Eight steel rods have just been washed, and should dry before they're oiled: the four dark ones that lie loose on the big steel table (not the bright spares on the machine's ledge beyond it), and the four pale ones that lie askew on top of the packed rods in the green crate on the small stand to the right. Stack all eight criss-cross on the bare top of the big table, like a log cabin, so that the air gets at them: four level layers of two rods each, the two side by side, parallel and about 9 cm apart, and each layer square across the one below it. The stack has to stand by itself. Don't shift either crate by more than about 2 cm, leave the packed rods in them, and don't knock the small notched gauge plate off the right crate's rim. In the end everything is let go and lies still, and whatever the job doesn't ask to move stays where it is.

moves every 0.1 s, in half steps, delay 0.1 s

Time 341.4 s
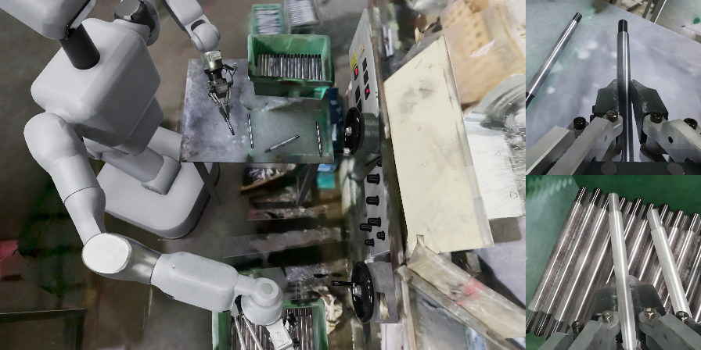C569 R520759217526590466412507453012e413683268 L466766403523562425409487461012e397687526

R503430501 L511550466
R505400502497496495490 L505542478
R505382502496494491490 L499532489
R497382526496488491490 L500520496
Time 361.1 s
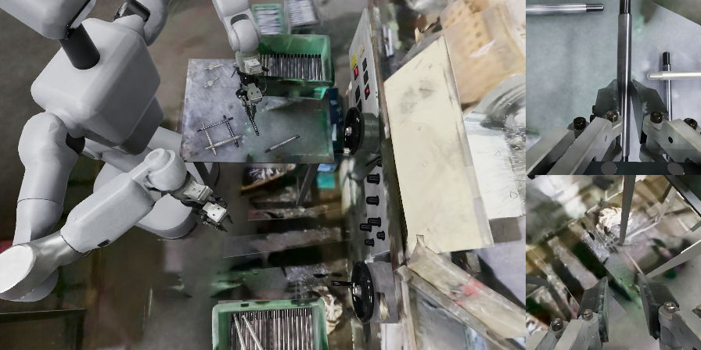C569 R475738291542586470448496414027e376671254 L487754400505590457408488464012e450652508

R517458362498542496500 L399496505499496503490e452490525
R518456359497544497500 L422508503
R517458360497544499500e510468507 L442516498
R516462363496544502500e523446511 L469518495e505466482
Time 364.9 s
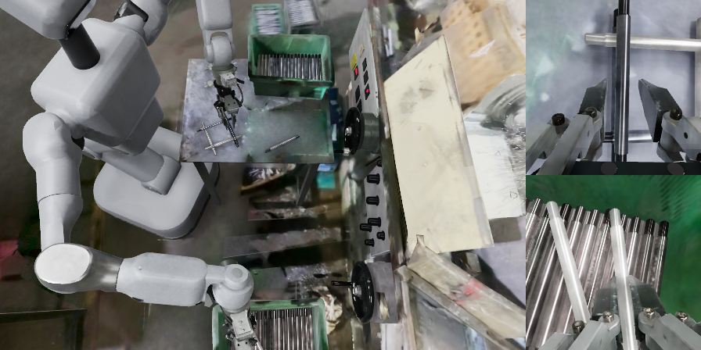C569 R486759212504586449406486469012e395673259 L468770398505590456409486460027e457638494

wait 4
R500490500 L498496501
R500482500 L499492503
R502456499 L497484503
R503436501 L494476505
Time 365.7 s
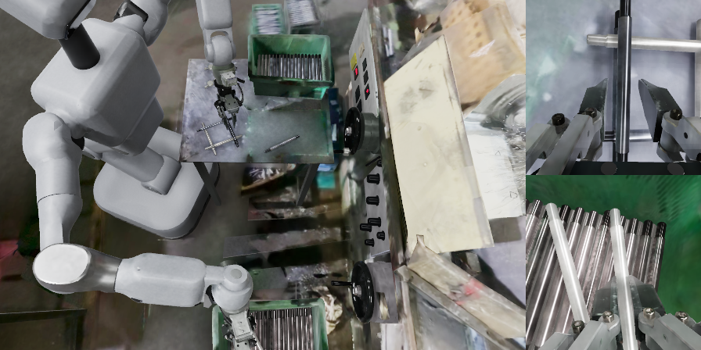C569 R485757212504586449406486469012e394672259 L468769398505590456409486460027e456637495

R506408499496496495490 L503470503
R505394497492494493490 L516466501500502500500
R504386509491492491490e465478492 L533470496502510499500
R503384521492490493490e466478494 L548476493503516497500
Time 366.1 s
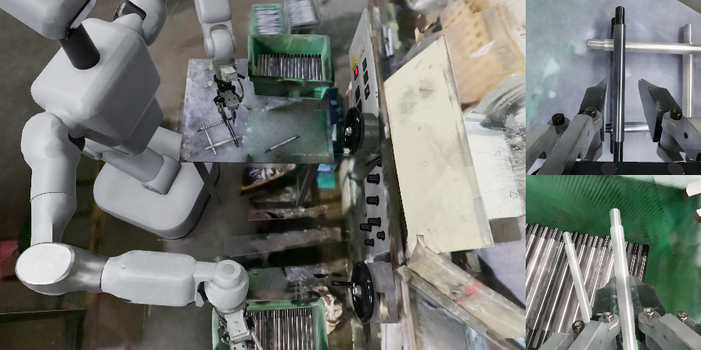C569 R485740212507584447407487467012e390668258 L469763399503590456409484462027e452634496

R502402552495480494490 L557482489506526495500
R497416574496472495490 L555488490507534497500e532466437
R491450599499460498490 L560490487508544494500e536468426
R490474611500450500490 L561492489510548493500
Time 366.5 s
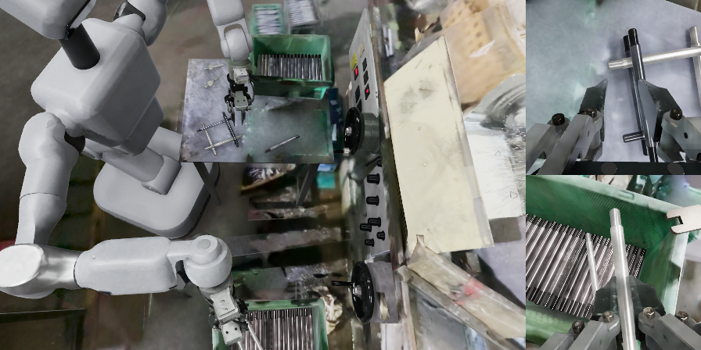C569 R485723223518582446413488452012e381665256 L478760397495592460402487483027e456629487

R486502617501444502490 L561494485508550494500
R486514617501440502490e429504493 L561494485507550492500
R484522618501440502490e435504497 L559496486507550492500
R481522615500442504490 L559496484507550492500
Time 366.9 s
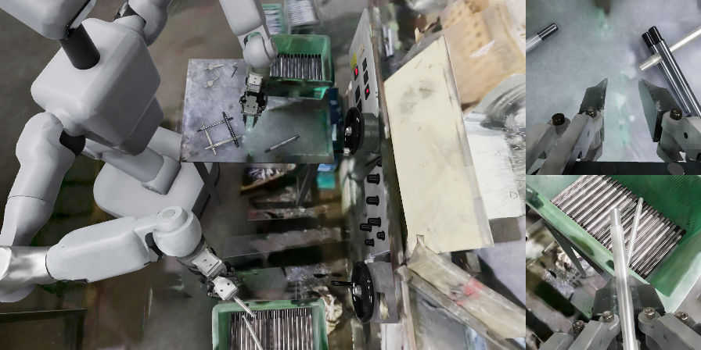C569 R483724246537583459440488421012e368664255 L488759394485594470403491521027e464626472

R477526617501444506490 L559498484507550490500
R474520611499446507490 L558496482506550489500e530516451
R470520611497444508490e475350556 L556498483504550489500e529520458
R464520612495442509490e484372556 L554498479502550490500
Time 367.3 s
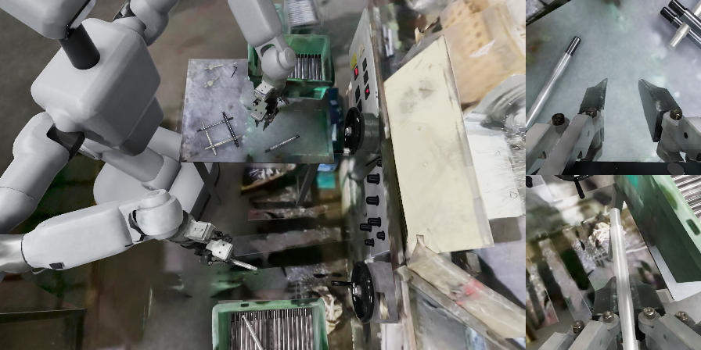C569 R480730275549585482482489402012e360650259 L500758391481597482420495559027e470627459

R461522602493446510490 L554500484504548489500
R469522605497448508490 L554502484502546490500
R471524613499444507490e508460523 L553506482501538493500
R470522611499442507490e516466519 L553508482501532493500
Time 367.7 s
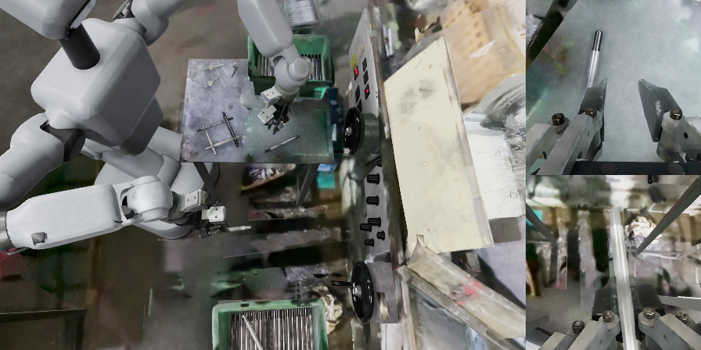C569 R475734295549587498518487403012e359636266 L509758389483598489441498581027e474630451

R467522610499444507490 L548512484500522496500
R470522611501444506490 L542514485501512497500e522532485
R470522615503440505490 L529520491e519530493
R471522613502438504490e555460528 L517520490
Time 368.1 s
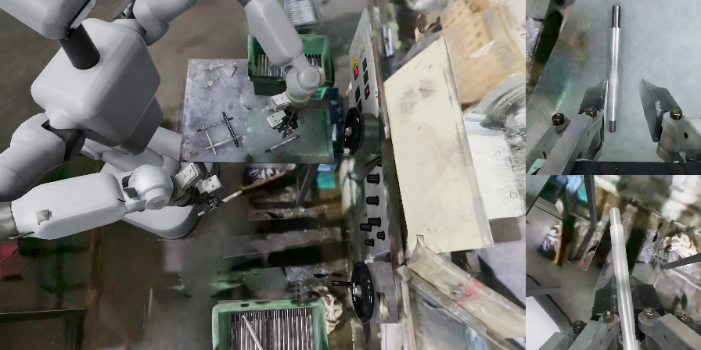C569 R469738318542589517558489419012e363631268 L518761386484598493453499588027e479635446

R468522612502438504490e566452538 L507516497
R464524603501438506490 L503512497
R465524605501436506490 L501506497
R471520604503436505490
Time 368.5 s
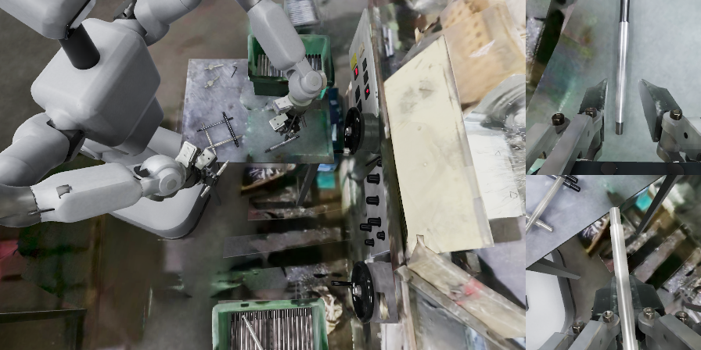C569 R462742341527590535588492454012e376625274 L519764385484598493453499588027e480638445

R470520607503436505490
R472522606504436505490
R471524608505434506490e612520536
R472526606503436507490e617530543
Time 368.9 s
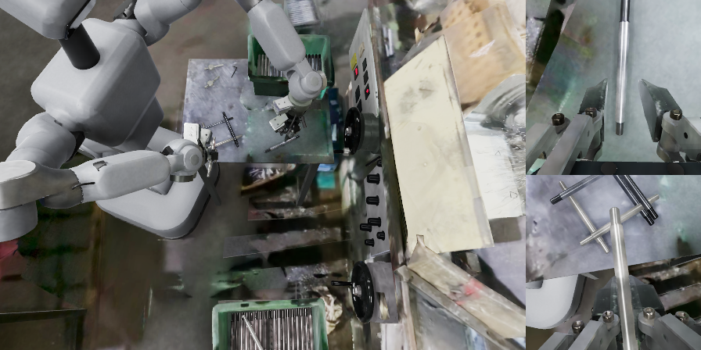C569 R455746362504589545600496499012e395624281 L520764385484598493453499588027e480638445

R474530605504446505490
R474534600504456505490
R477538579505470506490
R484538560504482505490e565546525
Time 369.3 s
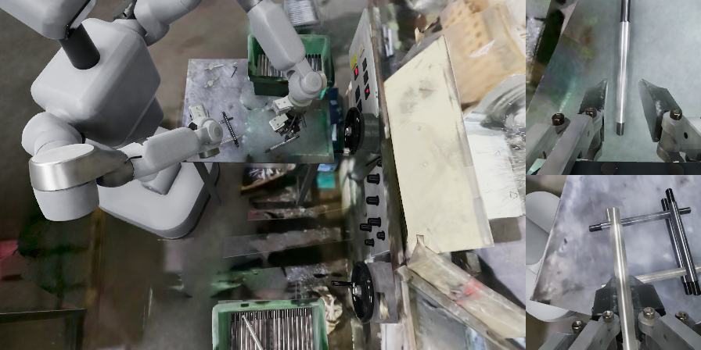C569 R450752382484588545594499534012e416630290 L520764385484598493453499588027e480638445

R491532533502492504490e540542506
R494522520
R500512509
R500504504
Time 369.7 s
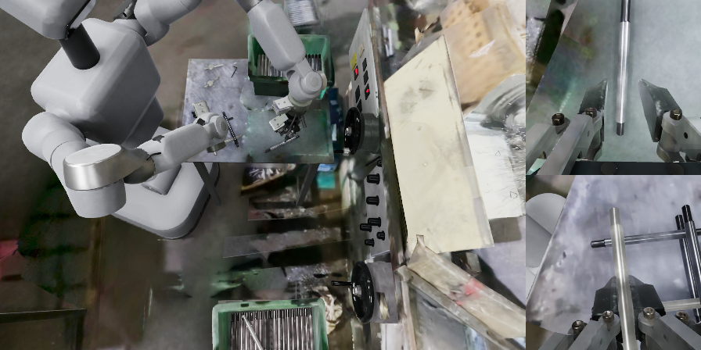C569 R448757388480587545592501540012e424636293 L520764385484598493453499588027e480638445

hold
hold
R498516510 L498516501
R494532520 L496534502
R486546522 L493550503500502500500
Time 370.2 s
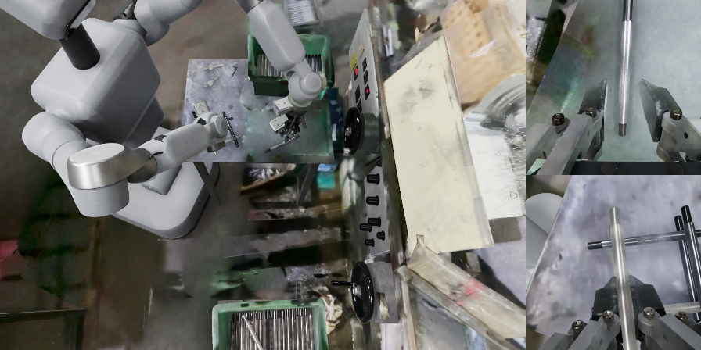C569 R448759390481587546592500540012e425637294 L520766385485599492453500588027e481639444

R485552520e531554495 L491556504
R488544512e522556485 L491544504
R492528512 L493532503
R499514507 L498518501e508518507
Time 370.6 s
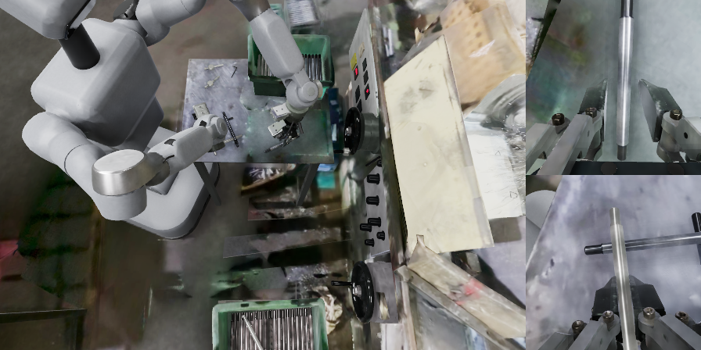C569 R446768393480587545592500540012e431645294 L519775385485599492454500589027e483643443

R499508503 L499510503e506514508
R500504500500502500517e499516487 L499504498498500501473
R499502498500502500517e499514487 L500502500500500500473
R496500502501500502514 L498500501500500500482
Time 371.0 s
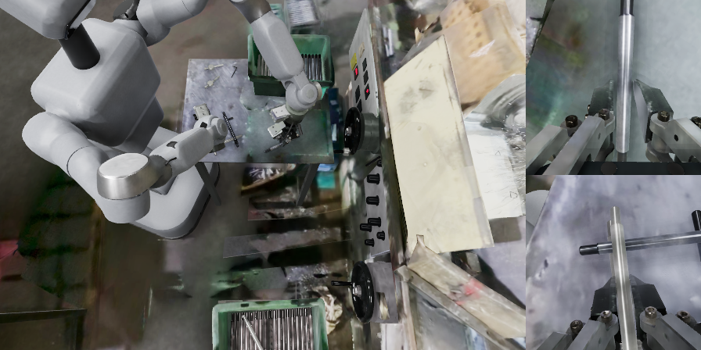C569 R446770394481587545592500539018e431648293 L519777385485599492454500589015e484645444

R496500500500500500505 L498500501500500500488
L498500501500500500488
L498500501501500502488
hold
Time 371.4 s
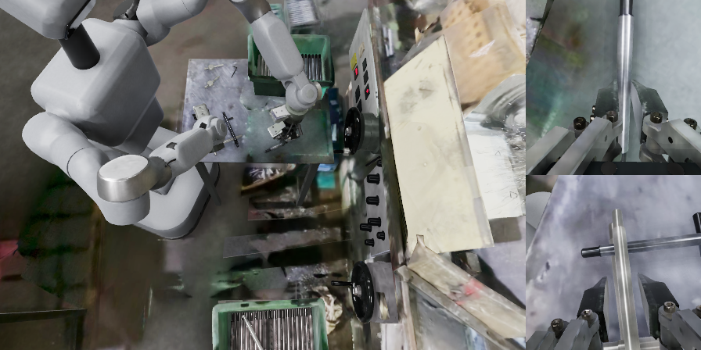C569 R446770394480587546592500539027e431648292 L519777385485599493454500589012e484645444

R502492495 L502492499
R502482495 L499484498
R507464481 L494464496
R510450469500502500500e461484463 L485448496
